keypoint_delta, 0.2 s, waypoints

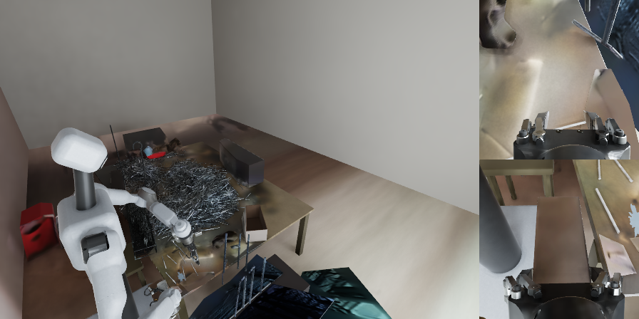R -422 1272 774, -35 82 46, 79 0 61, 82. L -261 1198 989, 21 97 8, 34 0 -94, 54. Camera 1263, 0 45 90, 100 0 0

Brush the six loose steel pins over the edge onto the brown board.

R501503503533499527466498477 L502508496498500505500500497
